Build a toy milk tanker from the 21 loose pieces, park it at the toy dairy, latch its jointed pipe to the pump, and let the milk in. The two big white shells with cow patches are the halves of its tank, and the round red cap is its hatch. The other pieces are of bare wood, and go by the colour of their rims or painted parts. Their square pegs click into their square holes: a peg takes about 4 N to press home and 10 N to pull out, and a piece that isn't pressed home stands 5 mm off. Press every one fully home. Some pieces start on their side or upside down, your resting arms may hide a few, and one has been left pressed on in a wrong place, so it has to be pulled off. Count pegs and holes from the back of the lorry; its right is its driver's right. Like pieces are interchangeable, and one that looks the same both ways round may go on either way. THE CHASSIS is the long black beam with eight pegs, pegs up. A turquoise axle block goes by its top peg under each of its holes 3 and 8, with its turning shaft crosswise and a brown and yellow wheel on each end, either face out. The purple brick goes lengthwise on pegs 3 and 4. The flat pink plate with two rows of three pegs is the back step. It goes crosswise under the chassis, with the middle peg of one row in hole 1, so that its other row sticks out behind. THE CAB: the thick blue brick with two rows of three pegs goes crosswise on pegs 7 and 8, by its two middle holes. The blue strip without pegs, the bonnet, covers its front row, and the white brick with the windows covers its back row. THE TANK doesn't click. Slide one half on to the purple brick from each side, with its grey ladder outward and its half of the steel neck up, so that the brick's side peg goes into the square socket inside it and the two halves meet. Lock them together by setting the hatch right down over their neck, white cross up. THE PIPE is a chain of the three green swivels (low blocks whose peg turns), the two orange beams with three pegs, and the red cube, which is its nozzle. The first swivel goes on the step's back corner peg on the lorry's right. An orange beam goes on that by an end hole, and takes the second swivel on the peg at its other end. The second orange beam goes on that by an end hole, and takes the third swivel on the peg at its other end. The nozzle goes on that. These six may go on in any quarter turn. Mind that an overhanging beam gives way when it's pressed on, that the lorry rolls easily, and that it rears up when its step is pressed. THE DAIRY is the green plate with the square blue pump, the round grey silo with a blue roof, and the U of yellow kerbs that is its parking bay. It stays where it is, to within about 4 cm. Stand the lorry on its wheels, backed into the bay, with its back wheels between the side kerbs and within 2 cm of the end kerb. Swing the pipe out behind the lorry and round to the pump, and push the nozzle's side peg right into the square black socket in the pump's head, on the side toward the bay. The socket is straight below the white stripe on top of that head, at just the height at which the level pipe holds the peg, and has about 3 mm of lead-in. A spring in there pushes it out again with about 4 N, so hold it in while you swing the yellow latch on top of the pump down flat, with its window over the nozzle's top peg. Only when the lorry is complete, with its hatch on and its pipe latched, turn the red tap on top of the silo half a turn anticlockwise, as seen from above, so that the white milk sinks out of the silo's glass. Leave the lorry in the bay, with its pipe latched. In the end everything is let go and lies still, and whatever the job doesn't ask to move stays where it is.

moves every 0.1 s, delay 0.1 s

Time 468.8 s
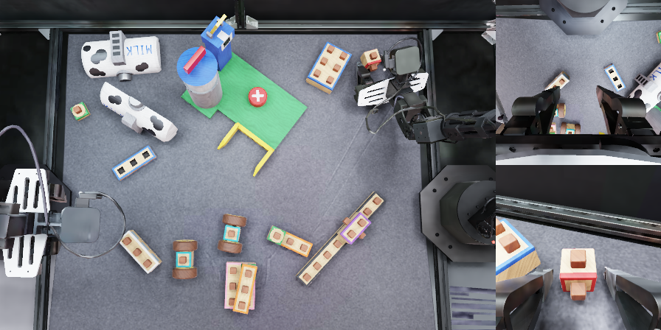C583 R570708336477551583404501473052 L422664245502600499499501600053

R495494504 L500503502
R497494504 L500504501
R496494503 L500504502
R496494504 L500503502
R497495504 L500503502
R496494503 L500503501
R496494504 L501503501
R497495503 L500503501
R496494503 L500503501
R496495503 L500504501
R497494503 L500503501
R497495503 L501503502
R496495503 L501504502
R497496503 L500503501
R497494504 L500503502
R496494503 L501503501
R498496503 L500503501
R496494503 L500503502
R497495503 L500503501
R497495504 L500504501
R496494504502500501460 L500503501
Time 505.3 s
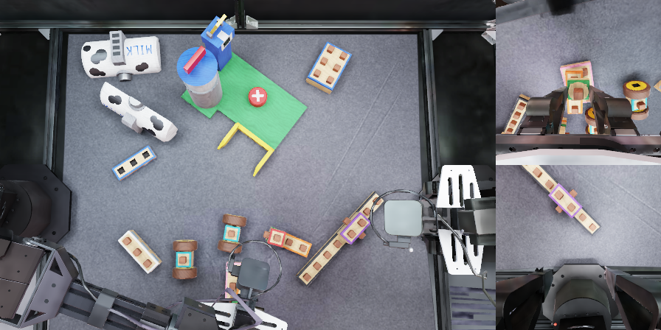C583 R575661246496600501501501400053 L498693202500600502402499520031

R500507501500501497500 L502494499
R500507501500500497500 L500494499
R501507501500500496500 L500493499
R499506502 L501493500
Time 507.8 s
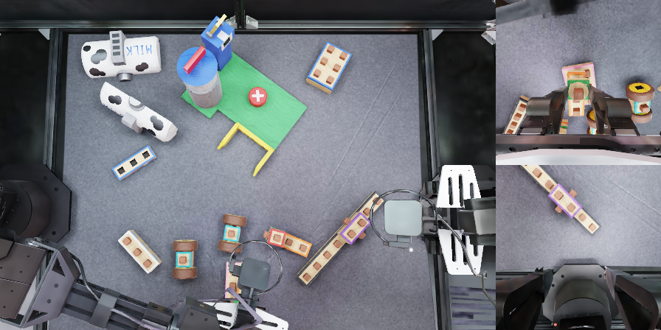C583 R575661246496600501501501400053 L498693202500600501402500520031

R500507501500501497500 L504497502499500497490
R500507502501501497500 L502495501
R501507502501501497500 L501495502
R501507502501501496500 L501492500
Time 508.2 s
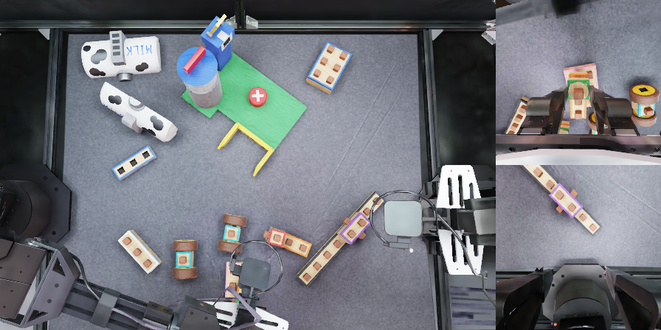C583 R575661246496600501501501400053 L499695201501600501402501520031

R501507502501501496500 L501492501
R500507502501501497500 L501492502
R500507501500501497500 L501491501
R500507501500501497500 L501492500
R500507502501501497500 L501492501
R500507501501501497500 L501492501
R500507501500501497500 L502491501
R500507502501501497500 L501491500
R500507501500501497500 L501491501
R500507501501500497500 L502491500
R500507501501500497500 L501491500
R500507502501500497500 L501492501
R500507502501501496500 L502492501
R500507502501501496500 L502491501
R500507501500501497500 L501492500
R500507501500501497500 L502491501
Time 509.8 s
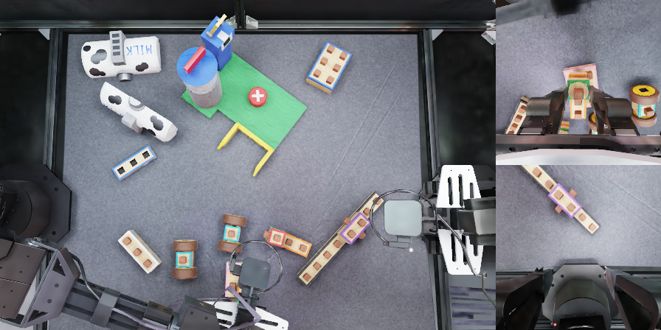C583 R575661246496600501501501400053 L499694201502600501402502520031

R500507501500501497500 L501493501
R500507501501501497500 L501495501
R500507501501500497500 L501494500
R500507502501501497500 L501496500
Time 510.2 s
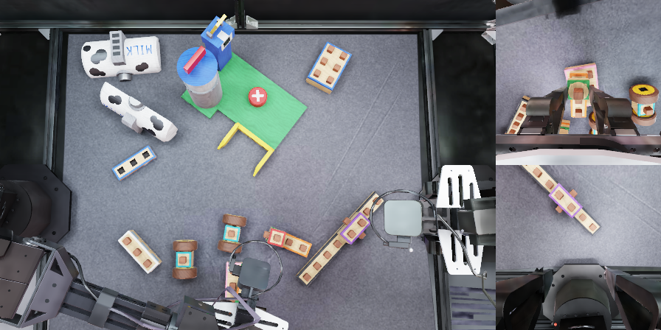C583 R575661246496600501501501400053 L499694201502600500402502520031

R500507502500500497500 L501497500
R500507502500501497500 L501497501
R501507501501501496500 L500497499
R500507501501501497500 L500497501
R500507502501501497500
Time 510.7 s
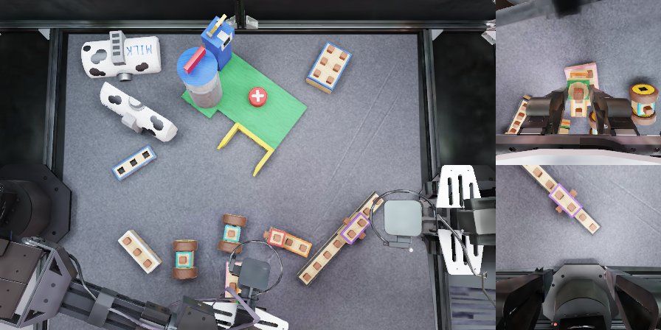C583 R575661246496600501501501400053 L499693201503600500402503520031

R500507502501500497500 L500498500
R500507501500500497500
R500507502501501497500 L500499502
R500507502501501497500
R500507502501501497500
R500507501500501497500 L501498501
R500507502500501497500
R500507501500501497500
R500507501501501497500
R500507502501500497500
R500507502501500497500 L500501502
R500507501500501497500 L500504502
R501507502501501496500 L499505502
R500507502501501497500 L499504502
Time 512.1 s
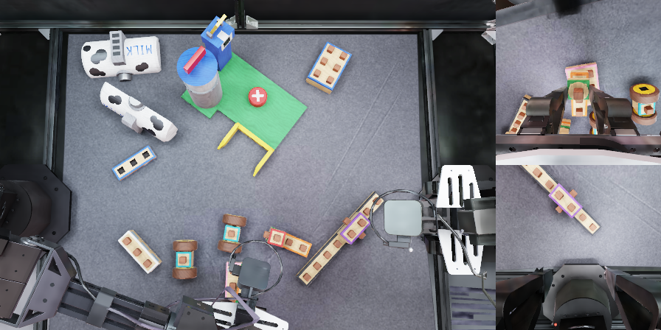C583 R575661246496600501501501400053 L499693202503600500402503520031

R501507502501500497500 L499503502
R500507502501501497500 L499503501
R501507502501501496500 L499502501
R500507501501500497500
R500507501500500497500
R500507501500501497500 L499502502
R500507501501501497500 L499502501
R501507502501500497500 L500502501
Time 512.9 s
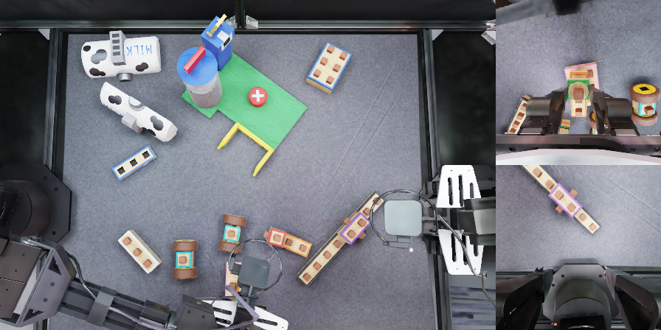C583 R575661246496600501501501400053 L499694202503600500402503520031

R500507502501500497500
R500507501500500497500
R500507502501501497500
R500507502501501497500
R500507501500500497500
R500507501500501497500
R500507501500501497500
R500507501501500497500
R500507501501501497500
R500507501501501497500
R500507502501501497500
R500507502501500497500
R500507501500500497500
R500507501500500497500
R500507502500501497500
R500507502501501497500
R500507502501501497500
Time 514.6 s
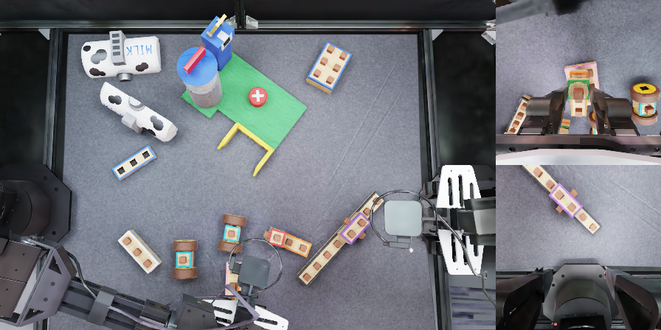C583 R575661246496600501501501400053 L499694202503600500402503520031

R500507502501500497500 L499503499
R500508502501501496500 L499506500
R500507501500501497500 L499507499
R500507501500501497500 L498508500
R500507501501500497500 L497509500
R501507502501501497500 L497509501
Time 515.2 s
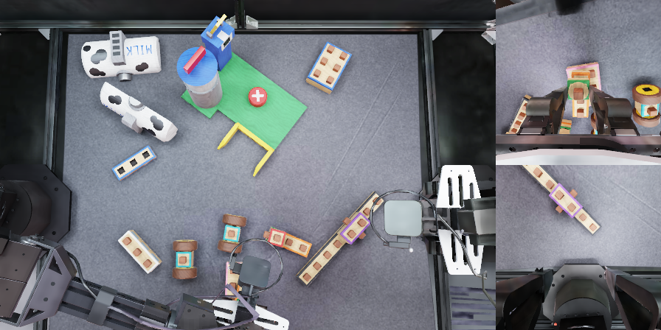C583 R575661246496600501501501400053 L500695202505600500402505520031

R500507502501501497500 L496510501
R500507502501501497500 L494510502
R500507501500501496500 L495509502
R500507501500501497500 L496507502
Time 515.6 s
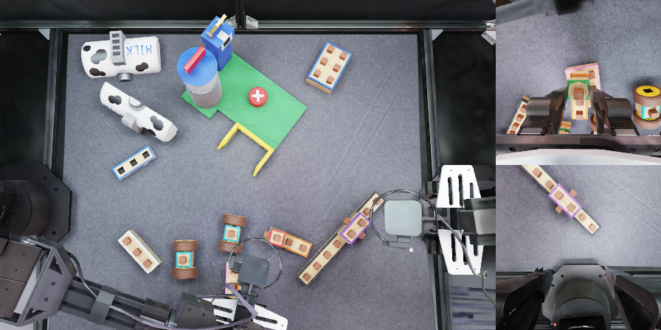C583 R575661246496600501501501400053 L499696202504600500402504520031

R501507502501501497500 L497504501
R500507502501501497500 L498504500
R500507502501500497500 L498503501
R500507502501501497500 L497504501
R501507502501501496500 L497505501
R500507501500501497500 L497503500
R500507502501501497500 L497504501
R500507501501500497500 L497504501
R501507501500500496500 L497504501
R500507502500501497500 L497503501
R500507501500501497500 L498503501
R500507501501501497500 L498504501
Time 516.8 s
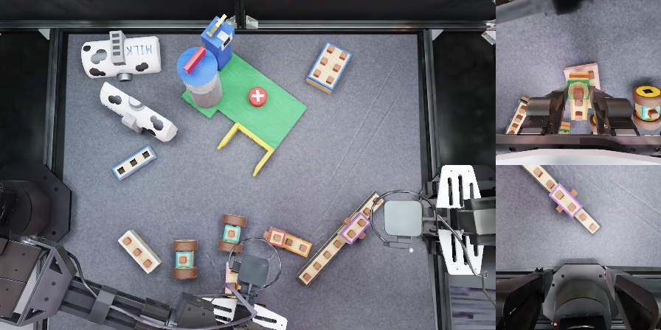C583 R575661246496600501501501400053 L499696202504600500402504520031

R500507502501501497500 L497503500
R500507502501501497500 L498503501
R500507502501501497500 L498504500
R500507502501501496500 L497504500
R500507501500501497500 L497505501
R500507502500501497500 L497505501
R501507501501500497500 L498505501
R501507502501501497500 L497506501
R500507502501501497500 L497506501
R500508501500500496500 L497506501
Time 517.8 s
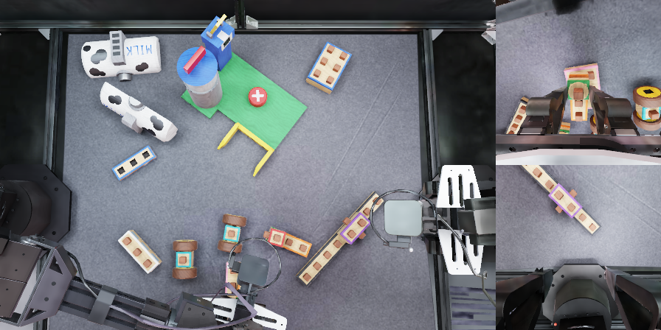C583 R575661246496600501501501400053 L499697202504600500402504520031

R500507501500501497500 L497505501
R500507501500501497500 L496505501
R501507501501501496500 L498504501
R501507502501500496500 L498506502
R501507502501501496500 L497505502
R499506502 L497505501
R500507501500501497500 L497504501
R500507502501501497500 L498505501
R499507501501501497500 L497505500
R500507502501500497500 L497505502
R500507501500500497500 L497505501
R500507501501500497500 L497505500
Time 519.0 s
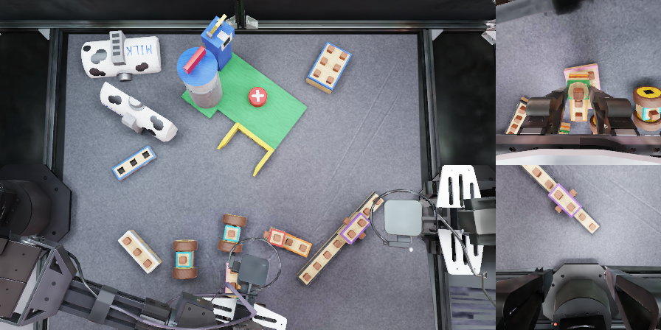C583 R575661246496600501501501400053 L499697202504600500402504520031

R500507502501501497500 L497504500
R500506502 L497505501
R500507501500501497500 L497505501
R500507502500501497500 L498503500
R500507502501500497500 L497505501
R500507501501500497500 L497505501
R500507501501501497500 L498504501
R500507501500501497500 L497504500
R500507501500500497500 L498505501
R500507502501501497500 L497505500
R500507501501501497500 L497505501
R501507501501501496500 L497505501
R500508501500500496500 L498504501
R500507501500500497500 L498503500
R500507502500501497500 L497507500502500501490
R500507502501501497500 L496512499503499502490
